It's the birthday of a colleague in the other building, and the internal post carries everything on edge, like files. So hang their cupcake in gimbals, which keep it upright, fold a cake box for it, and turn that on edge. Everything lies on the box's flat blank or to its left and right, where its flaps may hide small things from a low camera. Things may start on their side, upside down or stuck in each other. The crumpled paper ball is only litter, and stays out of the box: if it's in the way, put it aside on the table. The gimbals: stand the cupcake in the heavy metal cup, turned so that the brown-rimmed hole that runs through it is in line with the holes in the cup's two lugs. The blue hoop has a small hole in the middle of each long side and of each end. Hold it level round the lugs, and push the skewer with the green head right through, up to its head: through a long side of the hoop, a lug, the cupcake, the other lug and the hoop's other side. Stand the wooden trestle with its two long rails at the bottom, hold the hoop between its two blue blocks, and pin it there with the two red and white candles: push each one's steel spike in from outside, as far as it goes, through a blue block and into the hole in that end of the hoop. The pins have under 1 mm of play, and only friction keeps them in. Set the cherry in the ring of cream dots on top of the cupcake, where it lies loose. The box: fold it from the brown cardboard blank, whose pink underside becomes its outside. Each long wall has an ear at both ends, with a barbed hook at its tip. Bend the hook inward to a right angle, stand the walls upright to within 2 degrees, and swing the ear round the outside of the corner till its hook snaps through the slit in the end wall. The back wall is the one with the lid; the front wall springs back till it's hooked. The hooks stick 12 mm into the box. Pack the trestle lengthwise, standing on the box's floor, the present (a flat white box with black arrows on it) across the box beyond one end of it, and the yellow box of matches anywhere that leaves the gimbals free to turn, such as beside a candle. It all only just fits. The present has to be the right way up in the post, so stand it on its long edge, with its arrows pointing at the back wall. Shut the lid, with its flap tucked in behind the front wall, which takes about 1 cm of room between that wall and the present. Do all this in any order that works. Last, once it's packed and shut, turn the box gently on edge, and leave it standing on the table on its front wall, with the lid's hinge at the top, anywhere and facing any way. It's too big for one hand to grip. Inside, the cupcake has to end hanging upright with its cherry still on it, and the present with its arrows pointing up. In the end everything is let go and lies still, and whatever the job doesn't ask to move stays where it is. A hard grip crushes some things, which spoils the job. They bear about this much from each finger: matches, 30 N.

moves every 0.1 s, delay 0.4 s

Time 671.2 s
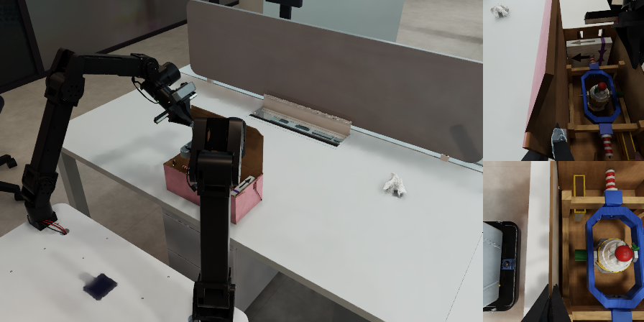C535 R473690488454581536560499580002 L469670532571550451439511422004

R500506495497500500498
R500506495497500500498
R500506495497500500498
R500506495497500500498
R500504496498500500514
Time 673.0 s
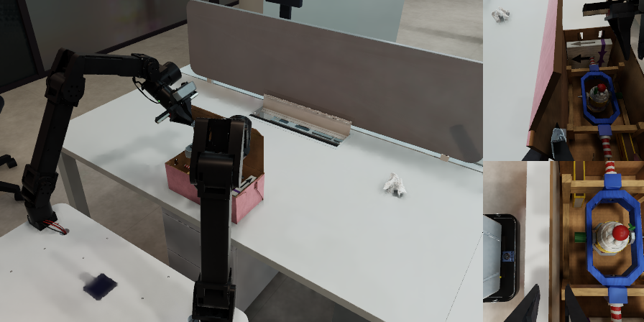C535 R477689485457583535562499579021 L470669532572549451438513422004

R501438506508498503500
R504439509510497503500
R508454515515496503500
R511468519518496503500
R512479522519496502500
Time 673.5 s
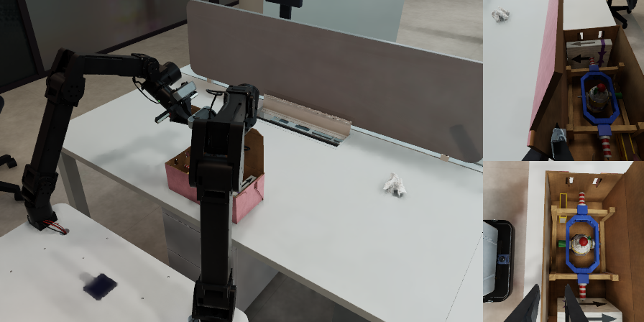C535 R481664487457581541560492579021 L470669531572549451438513422004

R509483522519496501500
R506487518516496502500
R501486511512496502500
R500486509511496502500
R500487509510497502500
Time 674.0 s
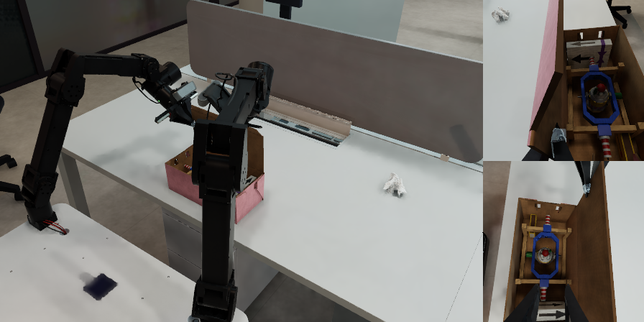C535 R488651495457571556558474577021 L470669531572549451438513422004

R501487509510497503500
R501486508509497503500
R500487507509497502500
R500488507509497502500
R500488507509497502500
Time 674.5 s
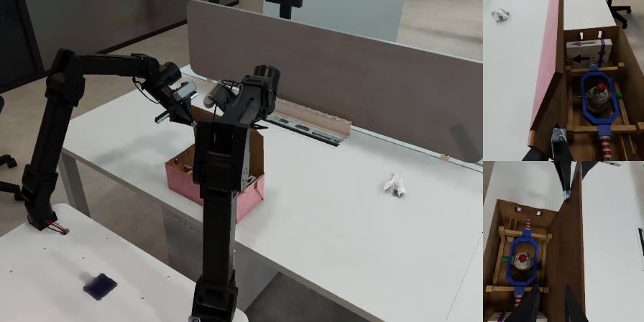C535 R492651500457564564556463575021 L470669531572549451438513422004

R499487505507497502500
R499487504506498502500
R498488502505498502500
R498488502504498502500
R498488501504498502500
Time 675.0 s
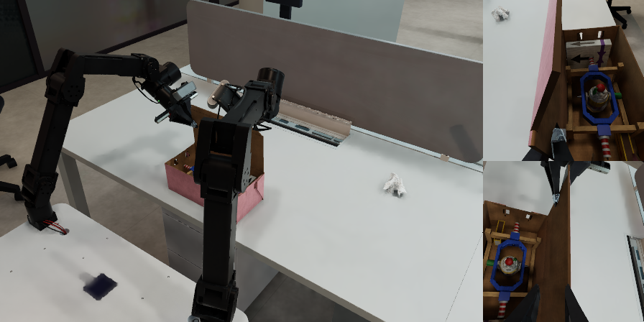C535 R493651503456559568554458572021 L469670532572549451438512422004

R498488501504499502500
R498490500503499502500
R497492499
R498494499
R499496499
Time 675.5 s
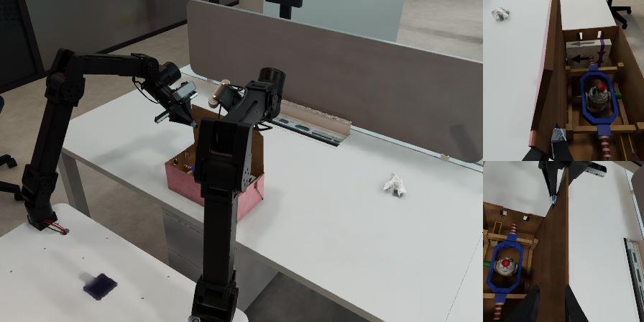C535 R494650504455557569554456572021 L469670532572549451439512422004

hold
hold
hold
hold
R498504505
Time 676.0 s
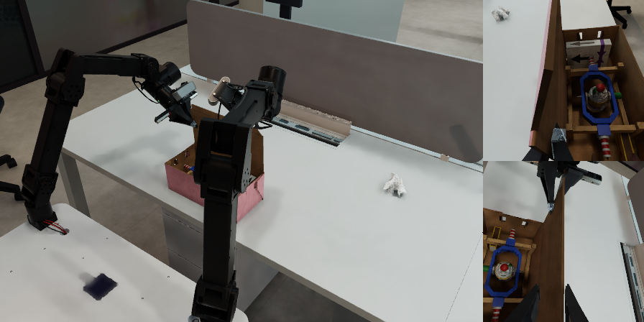C535 R493648504454555569554455571021 L469670532572549451438512422004

R497507511
R496509515
R496511516
R497510516499502499500
R498510517
R500508512
R501505506
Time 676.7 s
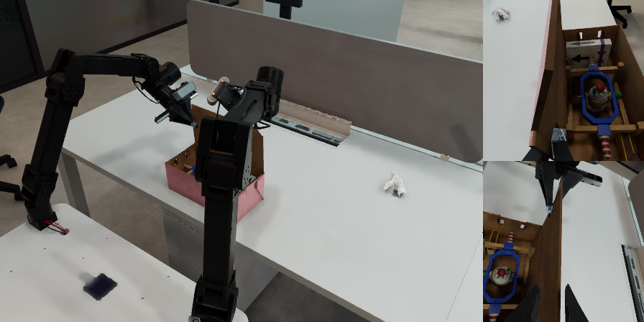C535 R492649506453555569554456572021 L470670532572549451438513422004

R502502503500501499478
R502502503500501499478
R502502503500501499491
R502502502
R502502502
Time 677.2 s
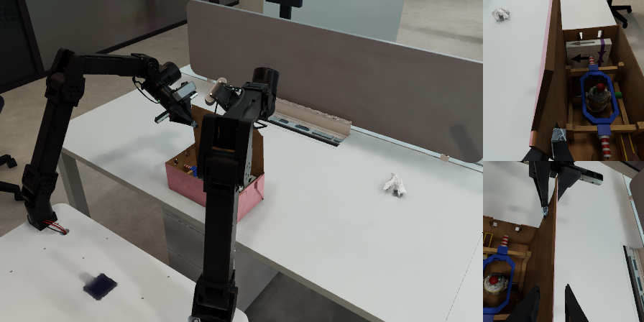C535 R490652511453555569555457572015 L470670532572549451438513422004

R502502502
R502502502
R502502501
R501502500506501494498
R501503500513501489498
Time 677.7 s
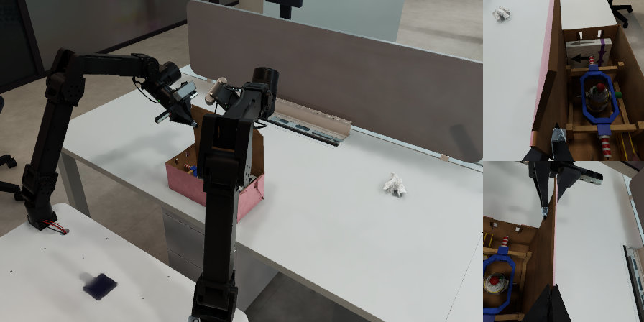C535 R490652511453555569555457571002 L470670532572550451439513422004

R501502499516501487498
R501502499517501486498 L500499498
R501502500517501486498 L500499498
R501502500517501486498 L500499498
R502502500517501486498 L500499498
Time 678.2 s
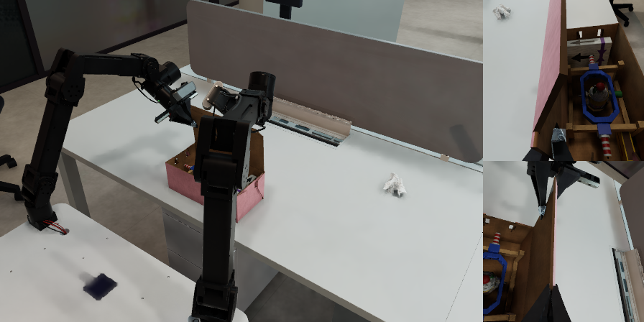C535 R490653511457551575551445566002 L469670532572550452439513422003

R502502500517501486498 L500499498
R502502500518502486498 L501499498
R502502500518502486498 L501498498
R503501500517502486498 L501498498
R503501500517502487498 L501498498
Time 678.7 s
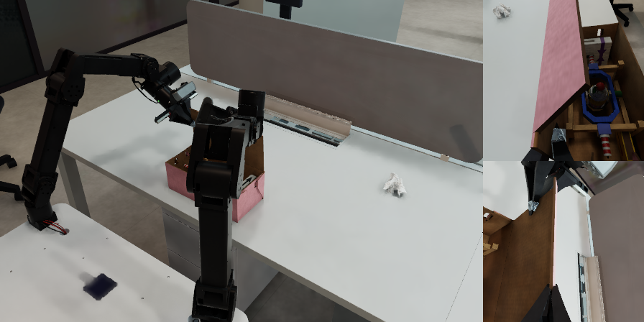C535 R489654511466538586538422550002 L469670532572550452439513422003

R503501500518502486498 L501499498
R503501500518502486498 L501499498
R503501501518502486498 L501499498
R502501501518502486498 L501499498
R503501501518502486498 L501499498
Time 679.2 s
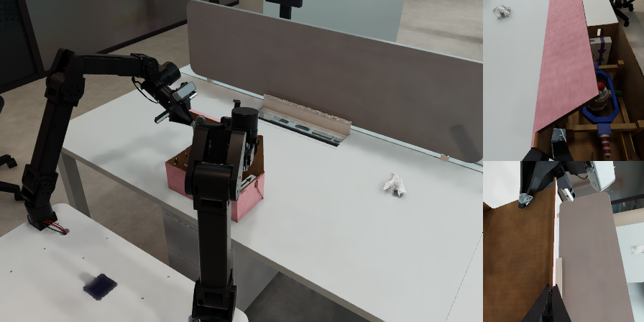C535 R489655510472519594520405525002 L469670533572550452439513422003

R504501501518502486498 L501499498
R503500501518502486498 L501499498
R502500500518502487498 L501499497
R503500500518502487498 L501498497
R503500500518502487498 L501499498
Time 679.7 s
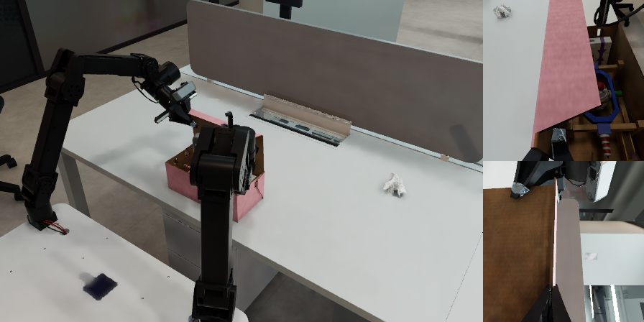C535 R489657511473496596496400494002 L469670533572550452439513422003

R502499500511501491498 L501499498
R502498500504501496498 L501499498
R502498501501501499514 L500499498
R501499501500501499510
R501500500500501500506
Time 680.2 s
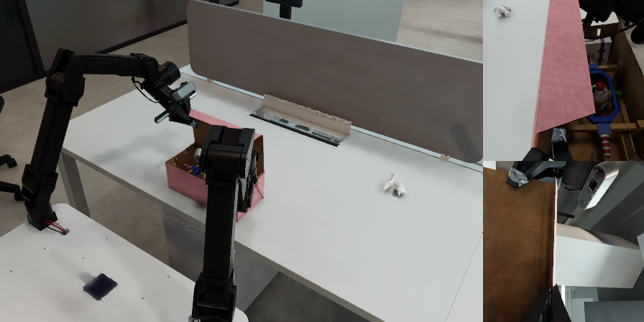C535 R489658511471476593477407470002 L469670533572550452439513422003

R502502500 L497503505
R502501500 L497502504
R502501500 L497502504
R502502500 L497503504
R502502500 L497502504
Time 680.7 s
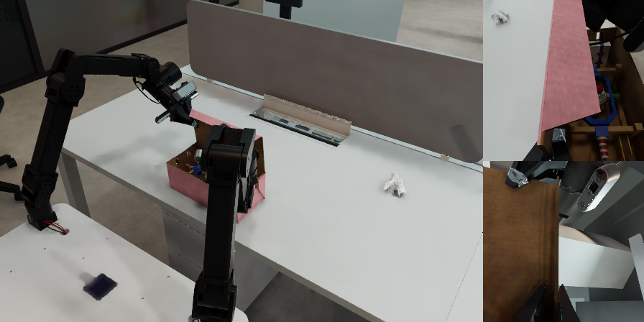C535 R489658511471473592474410465012 L470669531572549450438513423003

R502501500 L498502503
L498502502
L499502502
L499502502
L499501501
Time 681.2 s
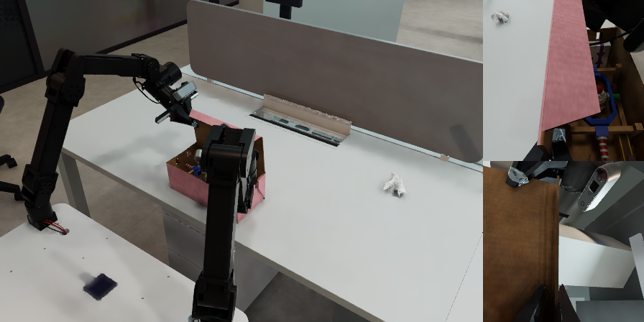C535 R489658511471473592474410466012 L470669531572549450438513423003

L499501501
L499502501
L500502501
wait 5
R499498500494499505500
R499496500487499510500
R498499494489500509500
R495502488493500506500
R491505485495498503505
R489502484497496503505
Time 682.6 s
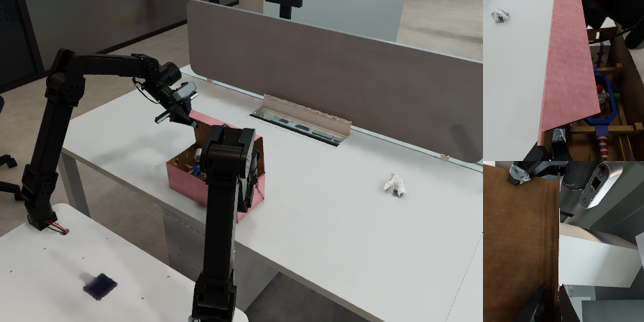C535 R490658511473478594478407471012 L470669531572549451438512422003

R488497478492496507500
R488492472487496511500
R487492474487497515500
R487501479487499518500
R488505484489500520500
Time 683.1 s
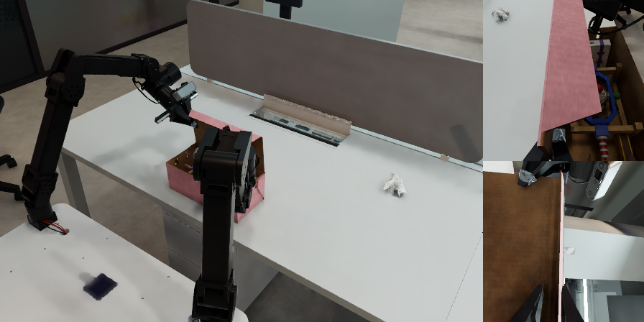C535 R491659505478488597486402485016 L470670531572549451438512422003

R488504487492502521500
R488504489494502521500
R488503489495503521500
R489501490495503522495
R489501490495503522495
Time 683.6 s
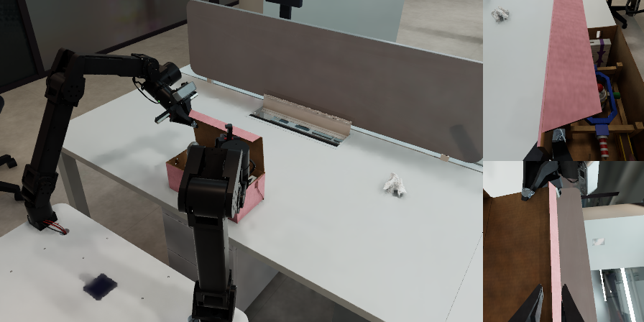C535 R489657494482499598509400501016 L470670531572549451438512422003

R489502490495503522500
R488503489495503522500
R488502489495503522500
R488502490495503522500
R489503490495503522500
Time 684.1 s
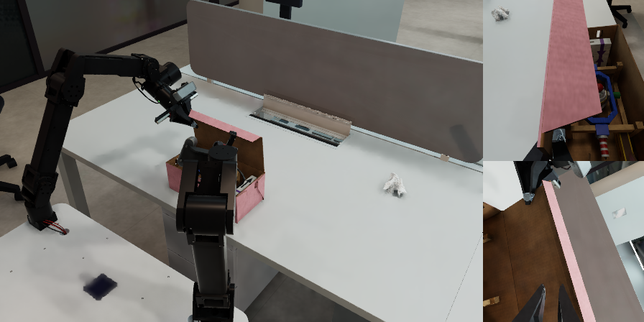C535 R486659489492504600541409507012 L470670532572550451438513422003

R489504489495502522500
R488504489495502522500
R488504490494503522500
R488504490494503522495
R488502490495503522495
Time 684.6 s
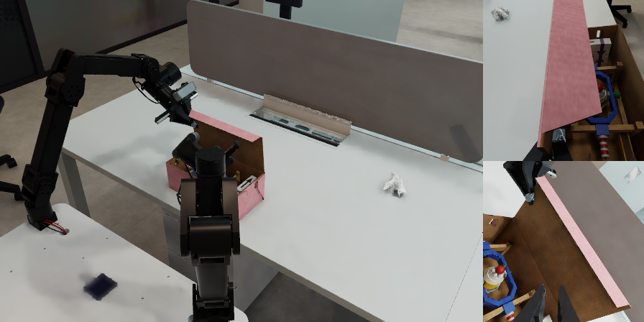C535 R484660484500511599569428508012 L470670532572550451438513422003

R488500491496503522500
R488501491495503522500
R488501491495503521500
R488501492496502519500
R489500494497501516500
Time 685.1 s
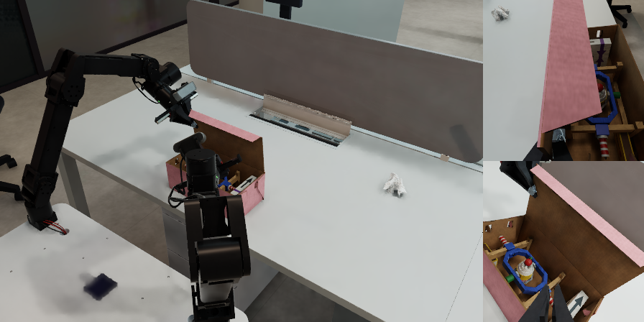C535 R481663477506522597591458504005 L470670532572550451438513422003

R490499495498501514494
R489498495498501514494
R489498495498500514500
R490498497499499511500
R491497500500498506500
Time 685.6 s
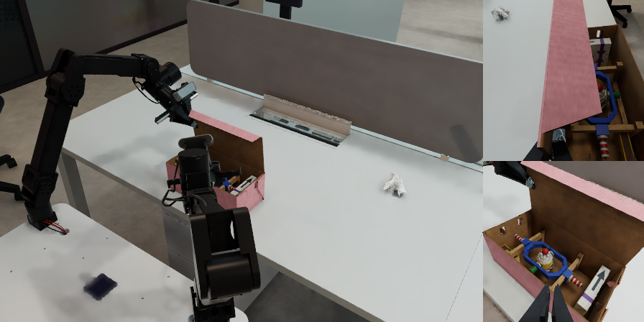C535 R480665473507531595599485497002 L470670532572550451438513422003

R491496502501497503500
R491494502501496502500
R491495502501496502500
R491495502501496501500
R493497502501497501500
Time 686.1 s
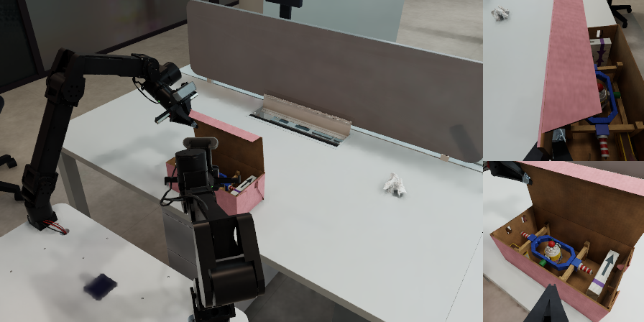C535 R479665471507535593600499493000 L470670532572550451438513422003

R495497502
R497498501
R498498501
hold
hold
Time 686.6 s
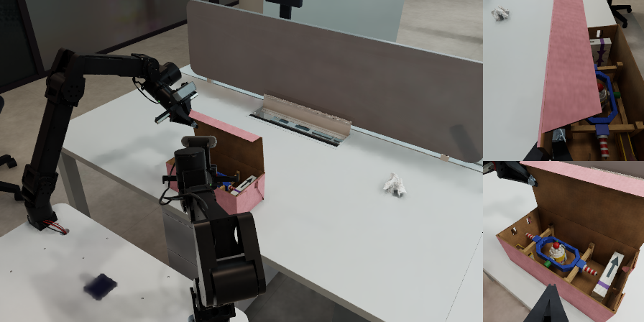C535 R477665471505535593600500495000 L470670532572550451438513422003

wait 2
L497501497506500495498
L495502494512500491498
L494502491515500488498
L495504492516500488498
L495505493516500488498
L496506493515500488498
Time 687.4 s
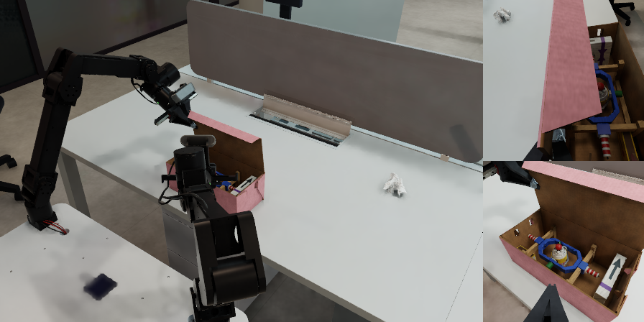C535 R477664471504535594600500496000 L469670531573549453439516423003

L496507493516500488498
L496507493516500488498
L496507493516500488498
L496508493516500488498
L497509494516500488498
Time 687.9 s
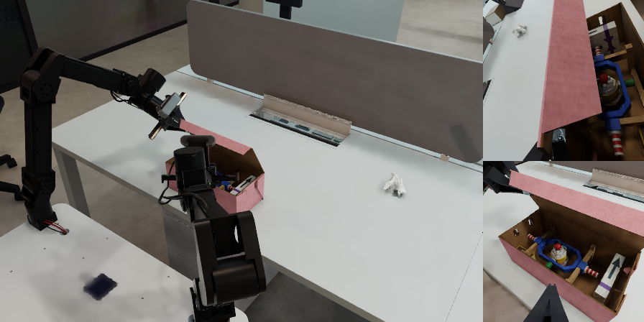C535 R477664472504535594600500496000 L466672527582545465445546430003

L497509494516500488498
L497510495516500488498
L497511495516500488498
L498511496516500488498
L498511496516500487498
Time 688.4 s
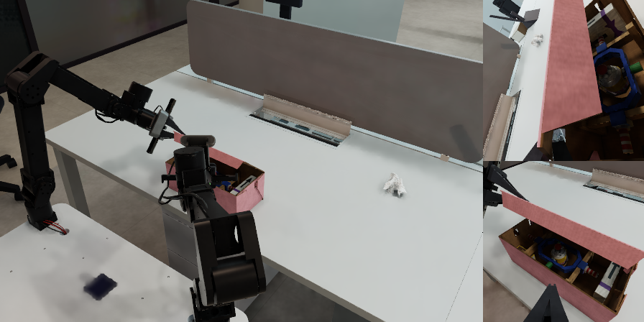C535 R477664472504535594600500496000 L463675524591534476459575448003

L499508497510499492498
L500503499504499497498
L501502500500499500514
L501502500499500500512
L501502499499500500508
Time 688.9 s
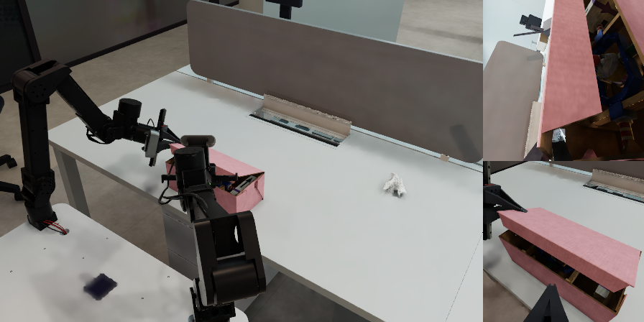C535 R477664472504535594600500496000 L461680522596521482474591468003

L500503498
L500503498
L500503499
L500502499
hold
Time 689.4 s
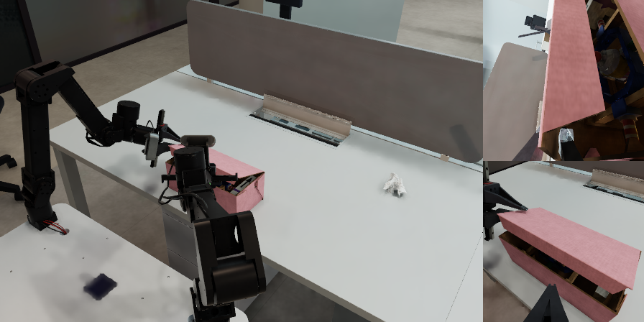C535 R477664472504535594600500496000 L461680522597518484478594473014

L490499501
L482497502
L480495502
L488496501
L490498499
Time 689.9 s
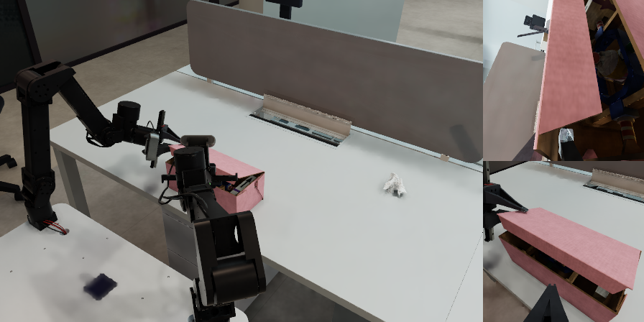C535 R477664472504535594600500496000 L461680521597519484477593471014

L490497500
L490496500
L491497500
L491498500
L492498500
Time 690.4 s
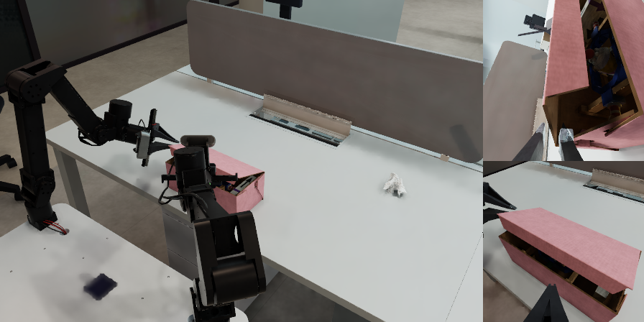C535 R477664472504535594600500496000 L455679522597519484477593471014

L492497500
L494498499
L496499499
L498499499
L499499499
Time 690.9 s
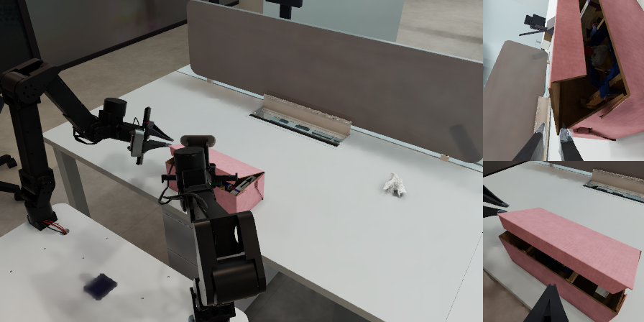C535 R477664472504535594600500496000 L451678523597519484477593471014

L499499499
L499499499
hold
hold
hold
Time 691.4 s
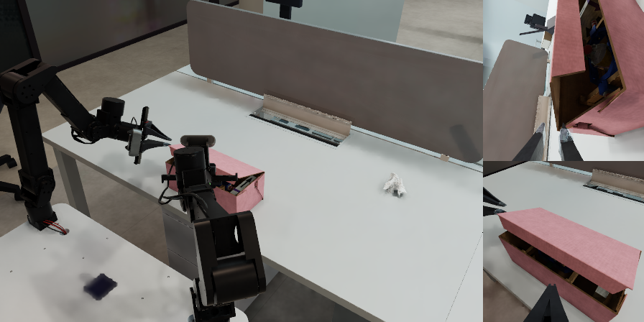C535 R477664472504535594600500496000 L449678524597519484477593471014

R501503514496500500500 L500503502495500505500
R502506529492500500500 L501507504490499510500
R502506527492499501500 L501508504490499510500
R501507527491499501500 L500512505489498511507
R501509531490499501500 L501512506489498513507
R501509526491500500500 L501511506490498511500
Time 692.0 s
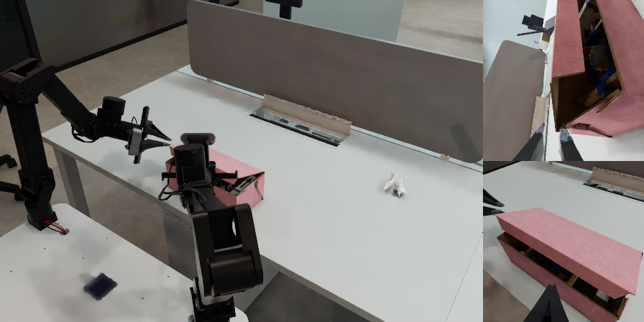C535 R477665475504537593600500495000 L449678524596521483474591468014

R502509526490500500500 L500513505489498512500
R502509531489500501500 L500514505488498513500
R502509525491499501500 L500512505490498511500
R501507509494499501500 L499514504489498513506
R500504500497499500500 L500515505487498515506
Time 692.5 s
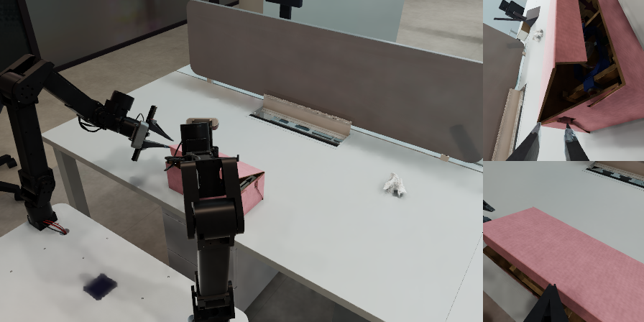C535 R478667490504549587600501495000 L450681526592534479461579454020

R500502498 L500516506485498517506
R500503499 L500517504483498517500
R500503499 L499516504483498517505
R500502498 L499516503483498517500
L499516503483498518505
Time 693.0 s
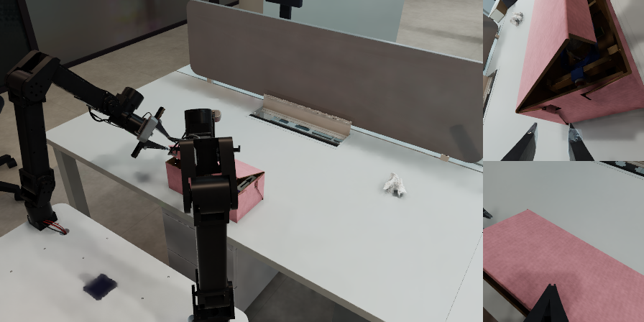C535 R478669498503556582600501495000 L451685529586545475450564441025

L498516502483498518500
L498515502483498518505
L498515502483498517500
L498511499489499512500
L497509498490499511500
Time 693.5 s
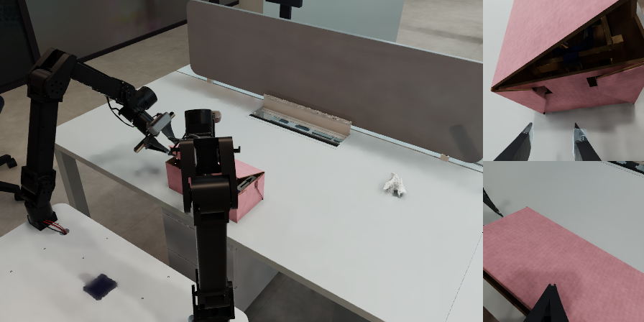C535 R478669498503557582600501495000 L452692532572559463438530427033

L499508500490499511500
L498510501489499511500
L497510500489499512507
L498509500489499512507
L498508499489499511500
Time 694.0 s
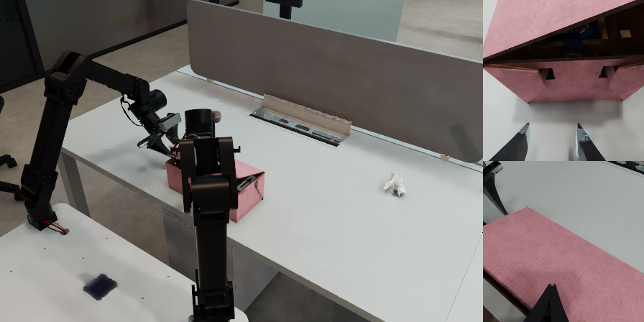C535 R478669498503557582600501495000 L452697535561564453437503423037

L497507498491499509500
L497504497495500506500
L497502497498500504500
L498501497
L498501497
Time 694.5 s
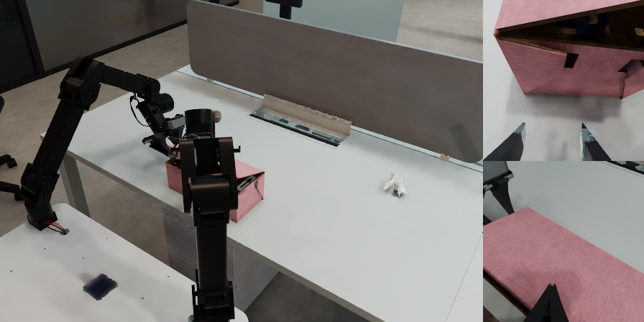C535 R478669498503557582600501495000 L453700537553565445439485422044

L499501497
L498501497
L499501498
hold
hold
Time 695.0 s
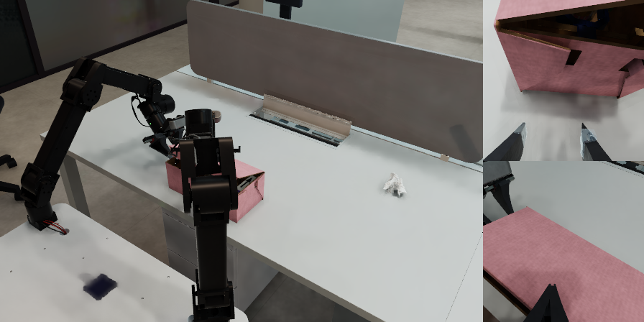C535 R478669498503557582600501495000 L452701537551565444440480423044

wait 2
R500508500
R499516500
R498519500
R497518500500500501500
R497516500
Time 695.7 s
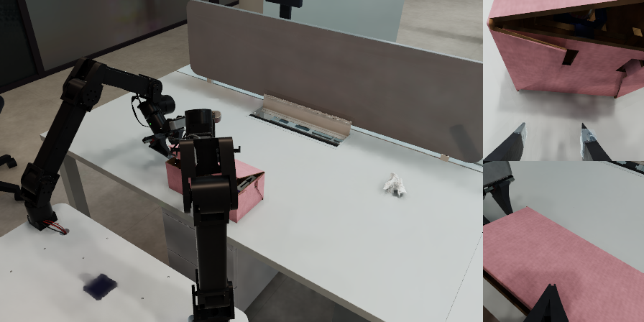C535 R478669498503557582600501495000 L452701536550565443440478423044

R497518499
R497520497
R497521496
R497520496497500500500
R498520496496500500500
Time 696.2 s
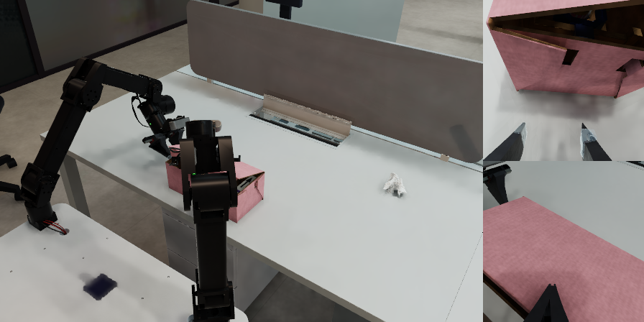C535 R478676497503556583600501495000 L452701536550565443440478423044

R499517496496500500500
R499518496496500500500
R499520495496500500500
R499522495495500500500
R499521495495500500500
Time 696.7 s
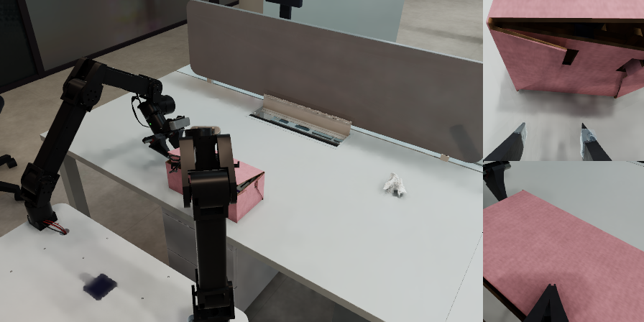C535 R478680498503555584600501495000 L452701536550565443440478423044

R500518494495500499500
R500516494495500499500
R500515494494500500500
R499515494494500500500
R499516494494500499500
